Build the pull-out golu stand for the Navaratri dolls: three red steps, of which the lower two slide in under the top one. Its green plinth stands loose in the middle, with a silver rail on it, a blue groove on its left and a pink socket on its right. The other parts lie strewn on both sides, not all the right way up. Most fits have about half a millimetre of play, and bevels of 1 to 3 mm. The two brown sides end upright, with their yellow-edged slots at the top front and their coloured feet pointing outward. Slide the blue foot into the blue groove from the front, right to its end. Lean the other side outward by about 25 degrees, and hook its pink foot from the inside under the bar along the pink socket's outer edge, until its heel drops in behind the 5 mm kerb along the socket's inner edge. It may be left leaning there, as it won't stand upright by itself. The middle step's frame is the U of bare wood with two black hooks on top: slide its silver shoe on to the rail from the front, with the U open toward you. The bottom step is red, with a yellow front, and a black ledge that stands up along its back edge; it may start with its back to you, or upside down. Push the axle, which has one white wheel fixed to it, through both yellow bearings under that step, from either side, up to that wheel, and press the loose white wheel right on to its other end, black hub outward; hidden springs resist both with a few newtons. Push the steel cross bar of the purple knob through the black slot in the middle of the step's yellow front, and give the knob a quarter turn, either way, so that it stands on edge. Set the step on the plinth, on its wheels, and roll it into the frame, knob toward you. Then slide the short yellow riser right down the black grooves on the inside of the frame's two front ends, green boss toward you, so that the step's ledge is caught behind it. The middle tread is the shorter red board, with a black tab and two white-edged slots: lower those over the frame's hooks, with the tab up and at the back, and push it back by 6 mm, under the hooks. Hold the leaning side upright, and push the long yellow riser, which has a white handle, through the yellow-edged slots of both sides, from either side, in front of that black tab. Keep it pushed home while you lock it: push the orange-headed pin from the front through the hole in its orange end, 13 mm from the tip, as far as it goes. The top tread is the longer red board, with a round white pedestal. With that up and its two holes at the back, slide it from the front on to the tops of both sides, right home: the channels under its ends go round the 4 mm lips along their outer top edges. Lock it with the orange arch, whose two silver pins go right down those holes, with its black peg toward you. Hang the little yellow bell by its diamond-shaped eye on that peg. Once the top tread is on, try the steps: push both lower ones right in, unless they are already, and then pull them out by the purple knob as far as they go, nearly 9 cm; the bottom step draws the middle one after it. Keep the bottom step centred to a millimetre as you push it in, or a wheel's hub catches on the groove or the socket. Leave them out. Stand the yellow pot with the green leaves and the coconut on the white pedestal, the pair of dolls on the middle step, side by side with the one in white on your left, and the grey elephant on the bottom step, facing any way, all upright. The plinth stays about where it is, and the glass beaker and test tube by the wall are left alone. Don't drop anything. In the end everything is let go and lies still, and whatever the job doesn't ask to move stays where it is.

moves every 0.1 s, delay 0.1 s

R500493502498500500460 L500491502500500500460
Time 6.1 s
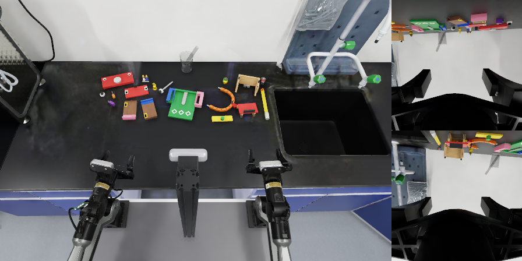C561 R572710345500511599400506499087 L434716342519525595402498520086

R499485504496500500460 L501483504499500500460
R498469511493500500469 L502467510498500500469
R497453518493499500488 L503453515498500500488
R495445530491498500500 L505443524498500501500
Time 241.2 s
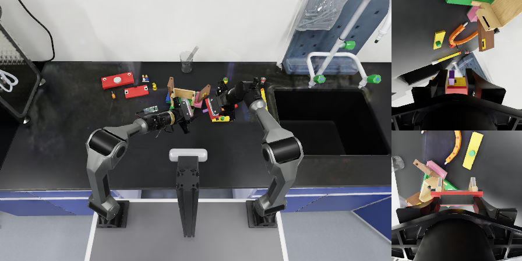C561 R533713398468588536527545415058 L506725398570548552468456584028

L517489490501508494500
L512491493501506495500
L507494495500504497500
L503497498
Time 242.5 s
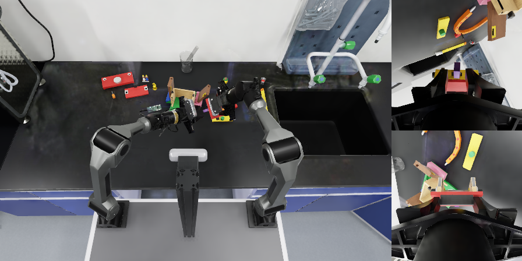C561 R533713398469588536526545414058 L514725398577544547472458586028

L506504507
L505504507
L506503507
L503501505
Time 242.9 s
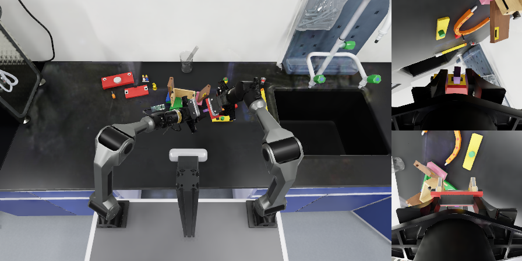C561 R533713398469588536526545414058 L516726400577544547472458586028

L503501504
L504501505
L503500504
L502498502
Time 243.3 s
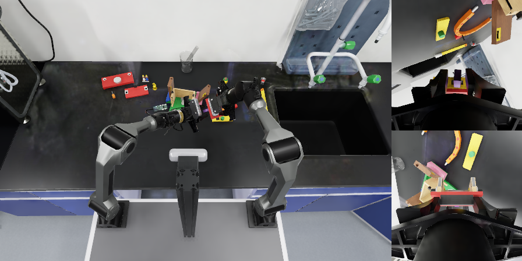C561 R533713398469588536526545414058 L518728401577544547472458586028

L501496500501500500500
L501496500501500500472
L500496500501500500472
L500496500501500500487
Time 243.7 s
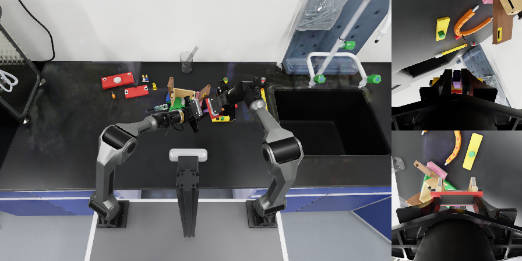C561 R533713397469588536526544414058 L518728401577544547472458586011

L500496500501500500490
L500496500501500500490
L500496500501500500490
L500497500
L500497500
L500497500
L500497500
L500497500
L500498500
L500498500
L500498500
L500498500
hold
R500500500501500500519
R500500500500500500519
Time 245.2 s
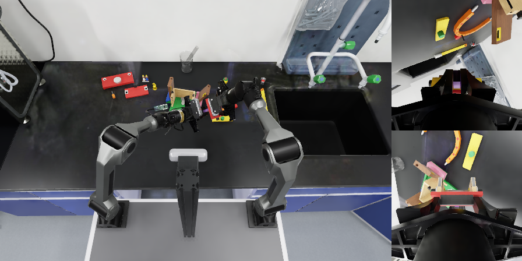C561 R533713398469588536526545414059 L518727401576544547471458586011

R500500500500500500516
hold
hold
hold
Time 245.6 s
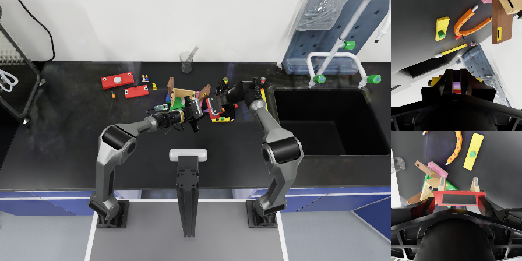C561 R533712398469588537526545415076 L518727401576544547472458586011

hold
R503493495
R507486492
R509477489501501500500
R511471488502501501500
R511464489504501501500
R510461489505501502500
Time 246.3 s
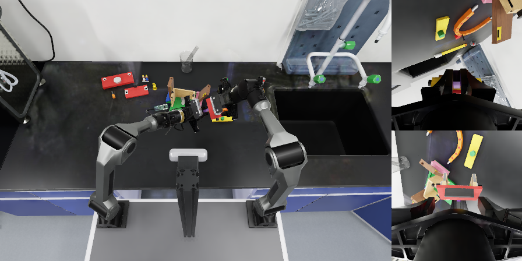C561 R534705395468586539526547416076 L518727401576544547472458586011

R507471492504501501500
R507474492504501501500 L497496505500496500490
R507474492504501501500 L495492509499493499490
R508477493503502501500 L489490515496487499490
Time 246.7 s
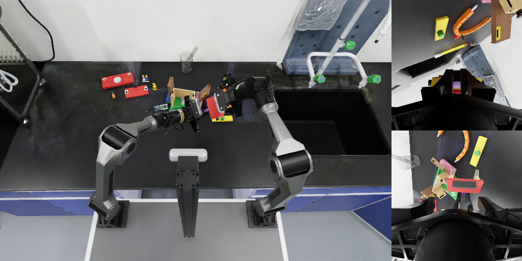C561 R536693392466583545525554419076 L517726402575544549470457585011

R508480494503502501500 L486490520494483498490
R506490497 L482489522492479498490
R504497500 L479489521491477497490
R503501502 L477491517490477497490
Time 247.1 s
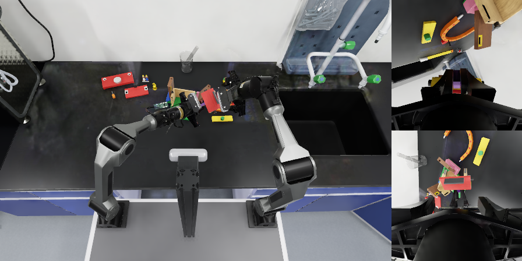C561 R537687390466581548524556421076 L512723408564547560452463580011

R503502502 L476492514489477497490
R503502503 L476495510488478498490
R503502503 L477497506488479498490
R502502502 L477500502488480498490
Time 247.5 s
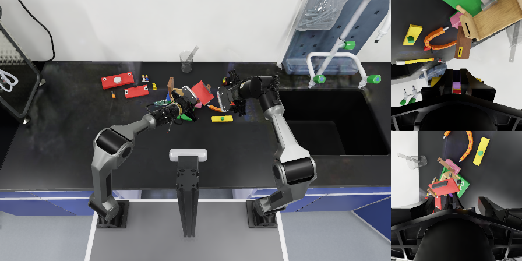C561 R538687390466581548523556421076 L504722412548554569432474568011

R501502502 L477502499487480498490
R501502501 L477505495486480499490
R500502501 L478508493486481499490
R500502501 L479511490485482500490
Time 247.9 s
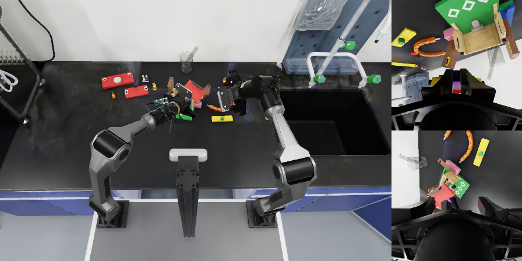C561 R538687390466581548523556421076 L496723410534564569416486553011

R500502501 L479514488485482500490
L480521486483483501490
L481526485483483502490
L481532488482484503490
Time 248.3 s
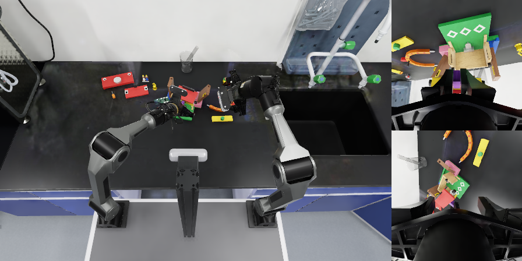C561 R538688390466581548523556420076 L490727405522575562407498536011

L481536491483484504490
L487541498485488504490
L490541504489492505490
L493536507492495505490
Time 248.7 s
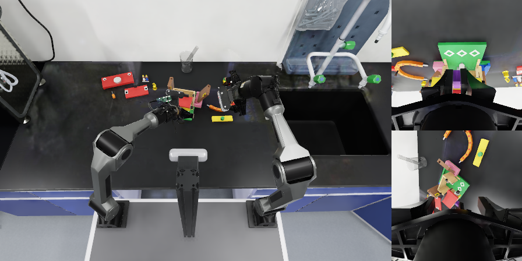C561 R538688390466581548523556420076 L489736403515584552402504521011

L492531507495497505490
L491526506497498506490
L491523505498499506490
L492519505499500505490
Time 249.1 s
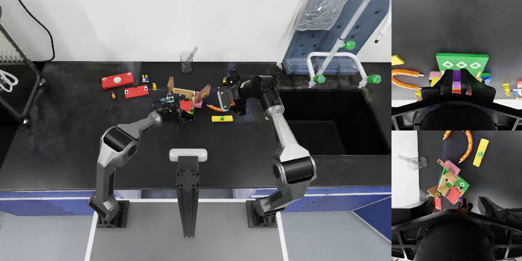C561 R538687390466581548523556420076 L489743404513587548402505517011

L492516505500501505490
L491515505501501506490
L491516504500501506490
L491518503500501506490
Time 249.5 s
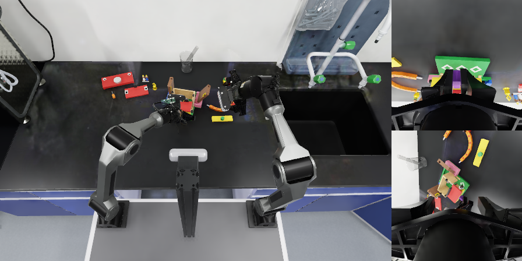C561 R538687390466581548523556420076 L489745405513587548402505516011

L491516502500502506490
L491514501500502506490
L490512500500502506490
L489512500499502507490
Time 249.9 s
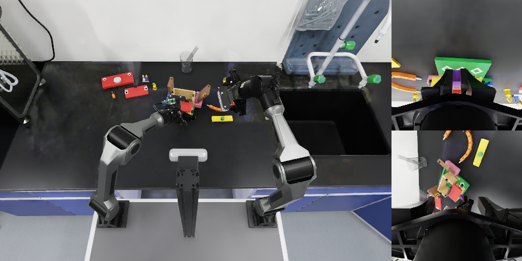C561 R538688390466581548523556420076 L489746405513586549402506516011

L489511500499502507490
L489511500499502507490
L490509500499501506490
L493507499499501505490
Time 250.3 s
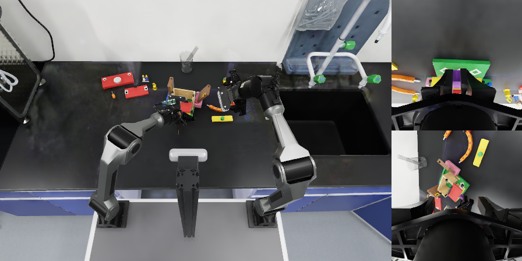C561 R538688390466581548523556420076 L488748406512586549402504517011

L495504499
L497502499
hold
hold
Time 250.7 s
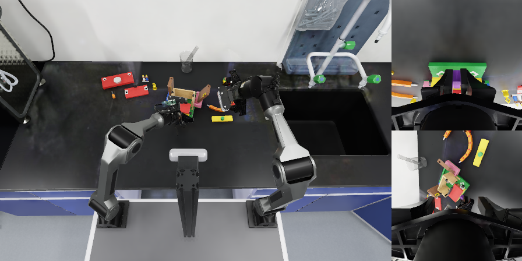C561 R538688390466581548523556420076 L487749406509587548402500518011

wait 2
L501504499
L502508498
L503510497501501499490
L504511498
L505508500
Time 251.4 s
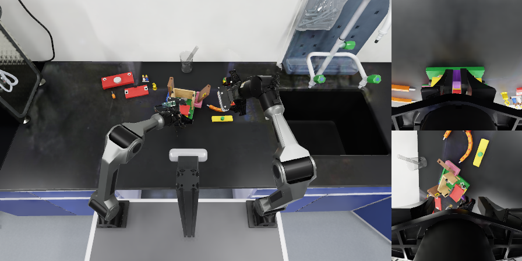C561 R538688390466581548523556420076 L486752405508588548402499519011

L505506501
L505503501
L504502500
L502501500
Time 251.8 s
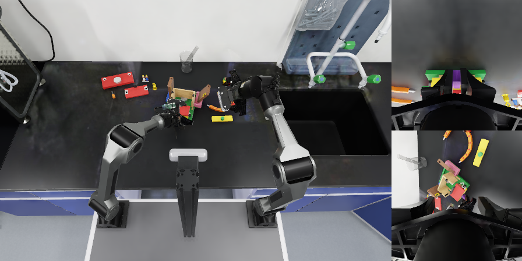C561 R538688390466581548523556420076 L486753405509587549402499519011

L501501501500499499490
L501500504
L501498506
L502498506
L502498506
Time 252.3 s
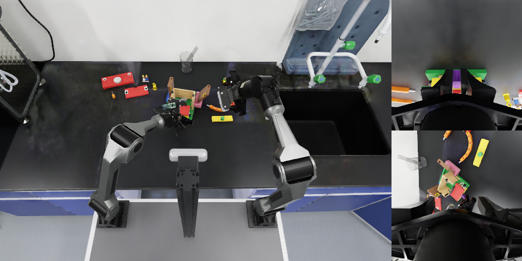C561 R538688390466581548523556420076 L486753406509587549402499519011

L502499506
L503500507
L503501506
L503500504
